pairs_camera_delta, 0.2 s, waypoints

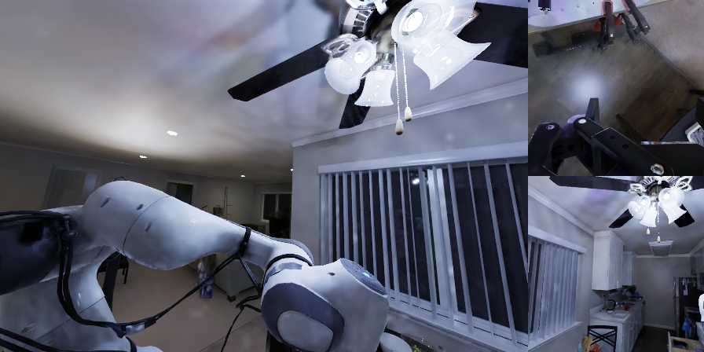R 48 478 278, -31 95 7, 11 -3 99, 88. Camera 867, 6 -99 16

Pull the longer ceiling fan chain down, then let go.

position x=+23 y=-65 z=+16 rotation rx=-0.5 ry=-1.6 rz=-11.7
